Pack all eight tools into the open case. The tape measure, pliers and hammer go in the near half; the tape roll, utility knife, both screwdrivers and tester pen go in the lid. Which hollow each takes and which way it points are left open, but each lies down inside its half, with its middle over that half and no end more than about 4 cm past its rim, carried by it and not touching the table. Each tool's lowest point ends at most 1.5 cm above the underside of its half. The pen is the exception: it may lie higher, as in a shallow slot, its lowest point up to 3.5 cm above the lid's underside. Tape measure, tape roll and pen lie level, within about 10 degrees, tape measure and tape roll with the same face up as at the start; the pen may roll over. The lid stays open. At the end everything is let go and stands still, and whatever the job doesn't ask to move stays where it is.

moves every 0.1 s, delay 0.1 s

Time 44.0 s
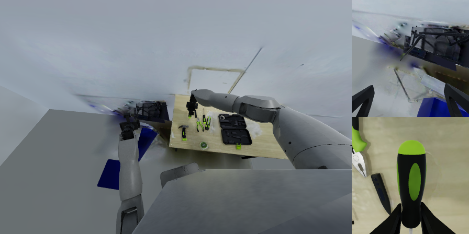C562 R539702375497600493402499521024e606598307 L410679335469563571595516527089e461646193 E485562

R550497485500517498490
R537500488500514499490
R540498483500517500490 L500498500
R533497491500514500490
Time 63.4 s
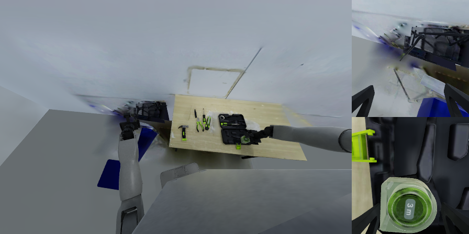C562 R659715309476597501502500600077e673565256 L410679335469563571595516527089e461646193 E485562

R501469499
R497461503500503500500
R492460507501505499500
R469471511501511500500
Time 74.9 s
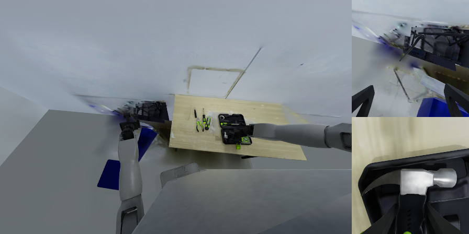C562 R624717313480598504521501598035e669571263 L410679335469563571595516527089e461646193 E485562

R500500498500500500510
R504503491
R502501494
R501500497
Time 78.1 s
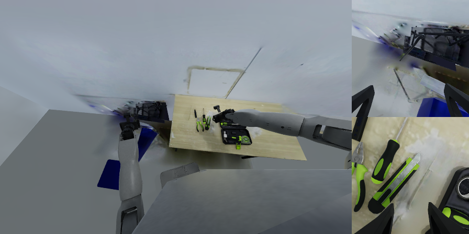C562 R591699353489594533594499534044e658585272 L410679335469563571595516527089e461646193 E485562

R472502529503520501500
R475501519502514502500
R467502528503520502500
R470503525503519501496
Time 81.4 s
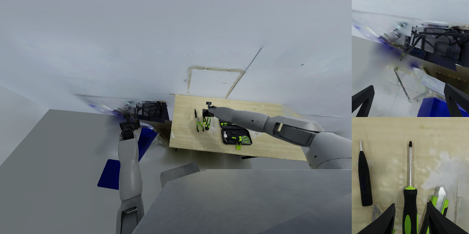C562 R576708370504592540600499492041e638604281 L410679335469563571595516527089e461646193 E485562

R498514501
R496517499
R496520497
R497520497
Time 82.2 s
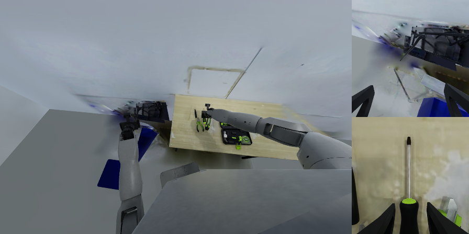C562 R576719372504591540600500491041e632608282 L410679335469563571595516527089e461646193 E485562

R499502498500500500460
R499501498500500500460
R498501498500500500474
R498501497500499500475
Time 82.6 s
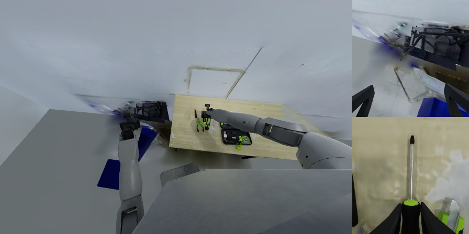C562 R576720372504591541600500491025e632609282 L410679335469563571595516527089e461646193 E485562

R498501497499499500475
R499501497499500500475
R499498498
R499495498
R499484497
R498472497
R505461498500496500490
R513455499501494500490
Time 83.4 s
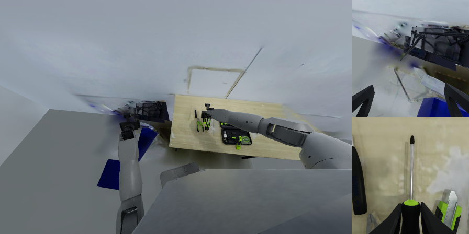C562 R574714370503592539600500492025e636606281 L410679335469563571595516527089e461646193 E485562

R530460495502485499490
R542469491502478499490
R538483490501484498490
R546492486501481498490
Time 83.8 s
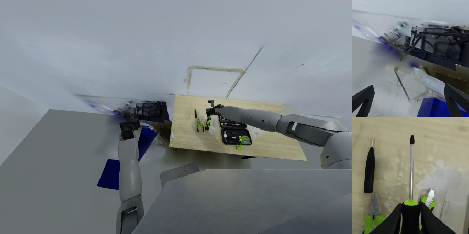C562 R582700369493591542599502512025e648595279 L410679335469563571595516527089e461646193 E485562

R531497487500482499490
R539499482500478498490
R533497489501484499490
R543496489501480498490
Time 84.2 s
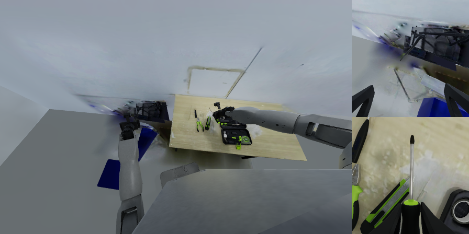C562 R595701362482591538592502540025e657585274 L410679335469563571595516527089e461646193 E485562

R533496492501484499490
R543496489502479499490
R532498490501483500490
R546498486501477499490
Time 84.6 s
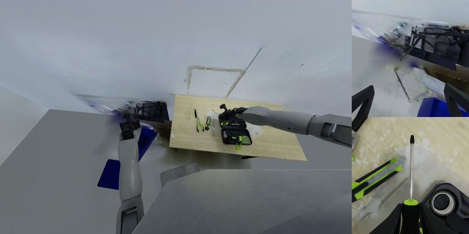C562 R607700358471590533577502564025e663578270 L410679335469563571595516527089e461646193 E485562

R557498481501468500490
R568497479502463499490
R577497480503464498490
R565498482502467500490
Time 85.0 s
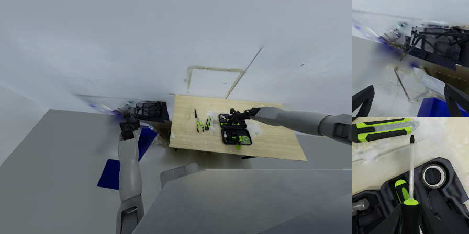C562 R628700349457589517539501592025e666573268 L410679335469563571595516527089e461646193 E485562

R554501484501471501490
R533505490500481501490
R516509494500489500490
R501510497500494500490
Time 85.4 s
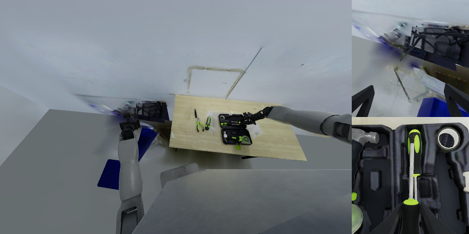C562 R650701344454589503506500600025e666573268 L410679335469563571595516527089e461646193 E485562

R497510498
R497509499
R499509498
R499509498
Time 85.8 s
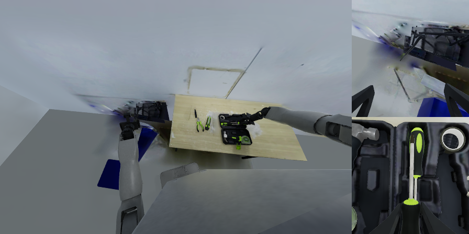C562 R649704344453588501502500600025e664577269 L410679335469563571595516527089e461646193 E485562

R499510497
R498509497
R498508498
R499505499
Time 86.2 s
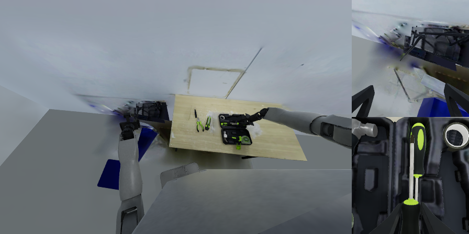C562 R649707344453588501502500600025e663579270 L410679335469563571595516527089e461646193 E485562

R499502499
R499501498
R499501498
R499500498
R499500498
R499500498
R499501498
R499500498
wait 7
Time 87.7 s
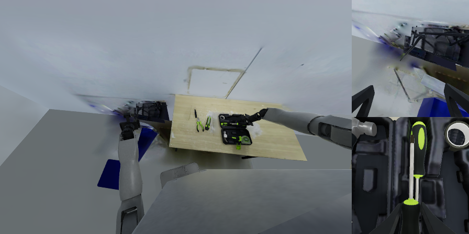C562 R649708344453588501502500600025e662580271 L410679335469563571595516527089e461646193 E485562

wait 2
R499500499
R498500497
R497504495500499500490
R496507494
R498511495
R498513498
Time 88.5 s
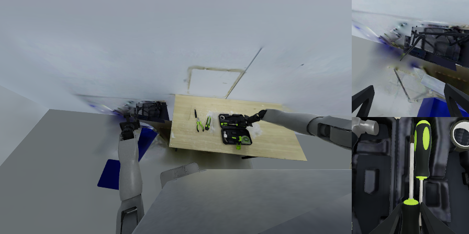C562 R648710342453588501501500600025e662581270 L410679335469563571595516527089e461646193 E485562

R498513500
R498511501
R498506500
hold
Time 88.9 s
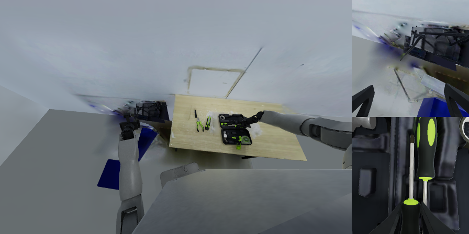C562 R647715342453589500501500600025e659585272 L410679335469563571595516527089e461646193 E485562

R499500500500499501514
R499499500500499501511
R499499500500500500509
hold
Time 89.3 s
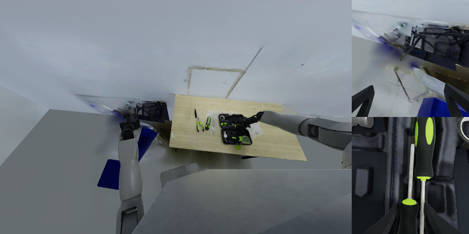C562 R648716342453588501501499600034e659585272 L410679335469563571595516527089e461646193 E485562

R499499498
R500499498
R500499498
R500499498
R500499498
R500499498
R500499498
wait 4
R500495499
R500493499
R499480500
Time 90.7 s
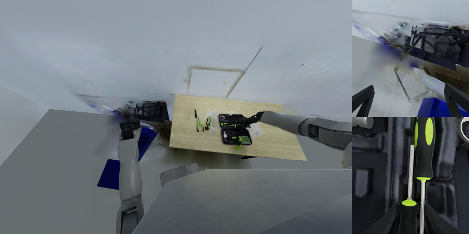C562 R647716342453588501501500600034e659584271 L410679335469563571595516527089e461646193 E485562

R501468501
R499461505502505500500
R498457512503510499500
R482467515502522498506
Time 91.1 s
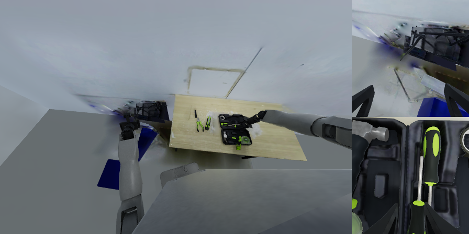C562 R645707338454589499502503600034e664577269 L410679335469563571595516527089e461646193 E485562

R467479515502531497506
R453489512500536497508
R446494509499539497505
R447496509498540497508
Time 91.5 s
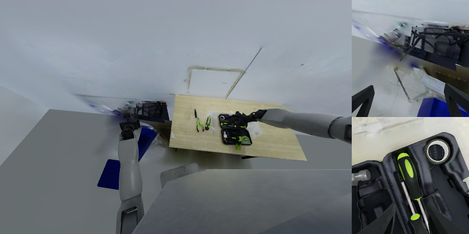C562 R633701344463591519547500588042e669569265 L410679335469563571595516527089e461646193 E485562

R448495509497540498506
R450496510497537498508
R463497506498523499505
R463498505498522500500
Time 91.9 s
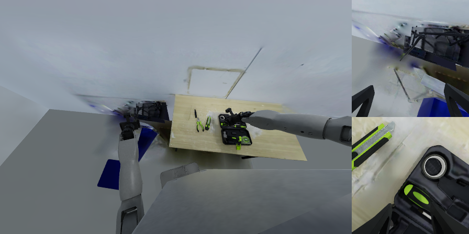C562 R614700347481593531585500553051e667572266 L410679335469563571595516527089e461646193 E485562

R479498506499519499500
R471498507498523500506
R477497507499518499506
R463497507498524501500
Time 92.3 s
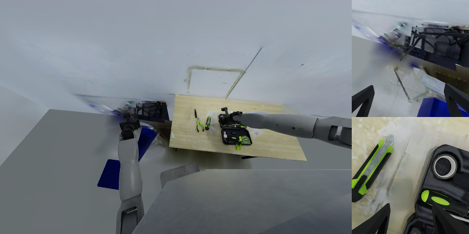C562 R605700348492595532597499525056e664578269 L410679335469563571595516527089e461646193 E485562

R474497506499519500500
R465499507498523501505
R459499509497532500505
R461503509497528501505
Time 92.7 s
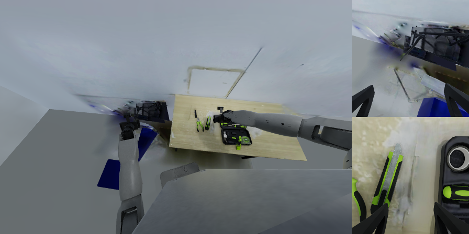C562 R595700349504595529600498492060e658586272 L410679335469563571595516527089e461646193 E485562

R464507505498518503500
R483510503499510501500
R501511504500505499500
R506509504
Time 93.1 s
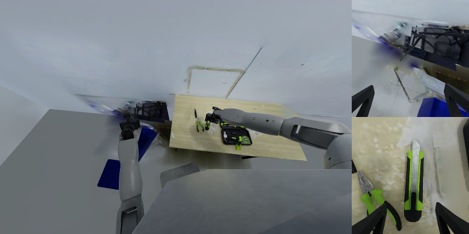C562 R582704351507596526595501470063e649596276 L410679335469563571595516527089e461646193 E485562

R504507503
R502504502
hold
R502499502
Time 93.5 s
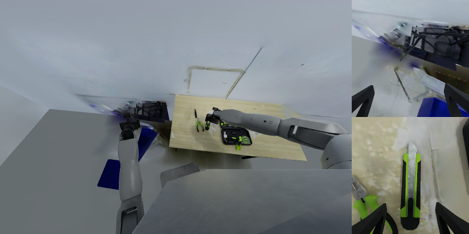C562 R583707351508596526595501470063e648597276 L410679335469563571595516527089e461646193 E485562

R503497503
R503497503
R503497503
R503497503
R503497503
R502497502
R501497501
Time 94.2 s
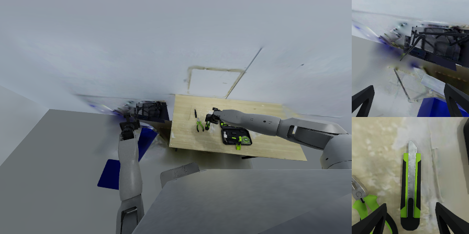C562 R583707351508596526595501469063e648597276 L410679335469563571595516527089e461646193 E485562

R500498501
R500498501
R500498501
R500498500
R500497501
R500498500
R500498500
R500498500
R500498500
R500499500499501500500
R499500500499502500500
R498505499
R497510499500502500500
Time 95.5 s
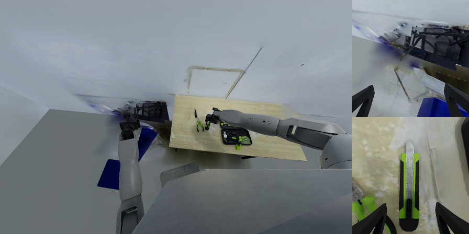C562 R584708351509596525595500468063e647598276 L410679335469563571595516527089e461646193 E485562

R498516500
R498520498
R499521498
R500522498
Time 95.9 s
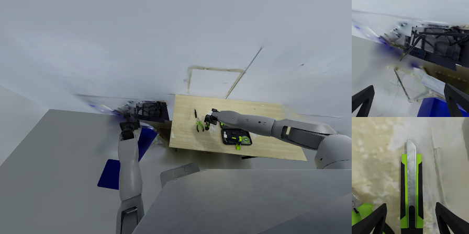C562 R583714352509596525594500466063e644601277 L410679335469563571595516527089e461646193 E485562

R500519498
R499516498
R499509499
R499504499
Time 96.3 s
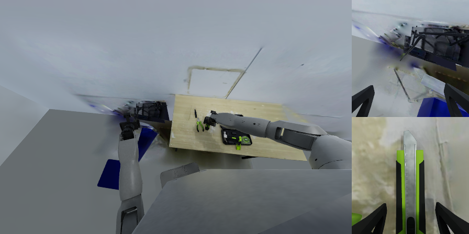C562 R583721351509596525594500466063e641605277 L410679335469563571595516527089e461646193 E485562

R500501499500499500460
R500499500500499500460
R500499499500500500460
R500499499500500500464
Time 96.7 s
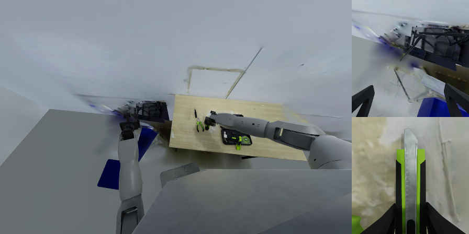C562 R583722352509596525594500466037e640605277 L410679335469563571595516527089e461646193 E485562

R500499499500500500464
R500499499500500500464
R500496499
R500494499
R500481499
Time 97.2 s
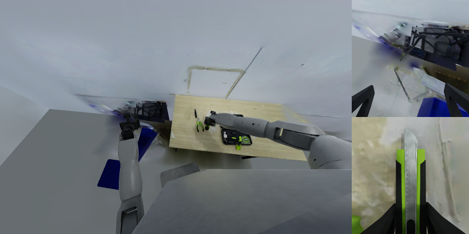C562 R583722351509596525594500466037e641605277 L410679335469563571595516527089e461646193 E485562

R501470500
R507459503500497500490
R513453506501494500490
R526458510501484500490
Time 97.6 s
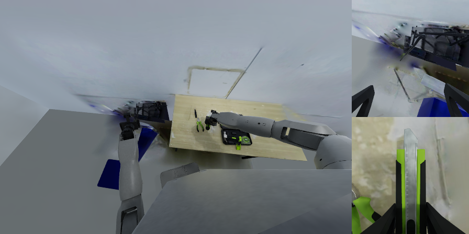C562 R582712349508597525595500470037e646600276 L410679335469563571595516527089e461646193 E485562

R537467511501476500490
R552481512501468498490
R558490510500465498490
R542495506500479498490
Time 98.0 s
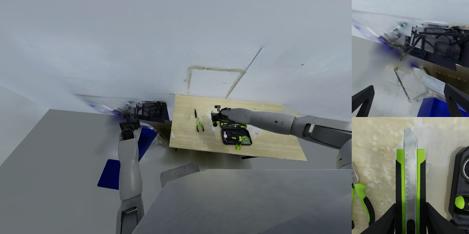C562 R594702353496596527600502508037e656587274 L410679335469563571595516527089e461646193 E485562

R538495507501481498490
R521495506500483500490
R529495508500479499490
R527496507500483499490
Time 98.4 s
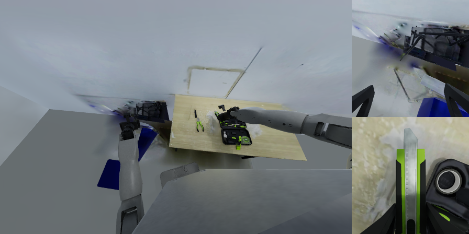C562 R605703355488596525593502538037e660581273 L410679335469563571595516527089e461646193 E485562

R538495509501480498490
R529495507500484499490
R535494510501479499490
R526495507501483500490
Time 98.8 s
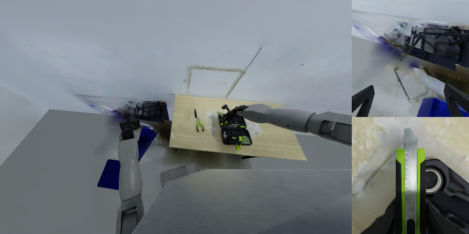C562 R617703356482596520579501562037e662578273 L410679335469563571595516527089e461646193 E485562

R537494511501476499490
R547495510501467499490
R557495514502462498490
R558494517502463499490
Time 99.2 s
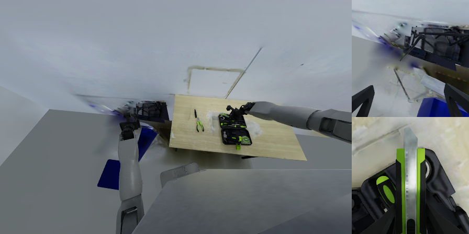C562 R631703358475596511546502589037e661576275 L410679335469563571595516527089e461646193 E485562

R549496516501465500490
R539500515501468500490
R524504510501478500490
R513506507500487500490
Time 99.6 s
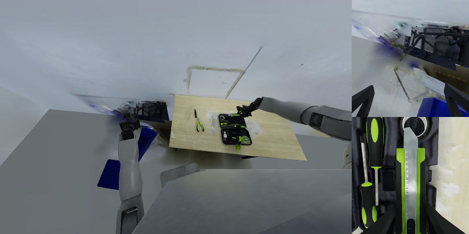C562 R651702363473596500501500600037e656579280 L410679335469563571595516527089e461646193 E485562

R504507503499494500490
R501507501
R499507501
R499507500
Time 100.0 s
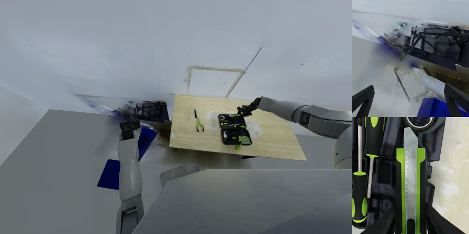C562 R653706365473596498492500600037e652584283 L410679335469563571595516527089e461646193 E485562

R500508499e494509499
R500508498e495509498
R501508496
R501508495
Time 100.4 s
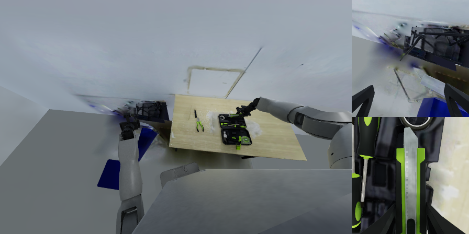C562 R653708365473596498492500600037e650587284 L410679335469563571595516527089e461646193 E485562

R500503499
hold
hold
hold
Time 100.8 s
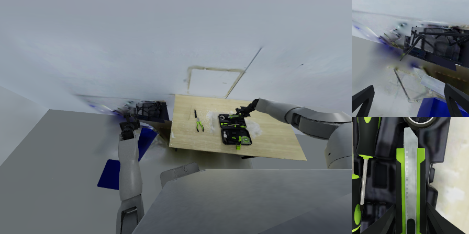C562 R653710364473596498492500600037e648589284 L410679335469563571595516527089e461646193 E485562

R501498500
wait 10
R500499499
R499500499501501500490
R498504498
R497507497
R499511497
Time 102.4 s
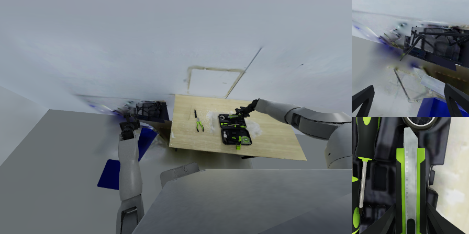C562 R652711364472596498492500600037e648589284 L410679335469563571595516527089e461646193 E485562

R499513500
R497513500
R496512500
R498507500
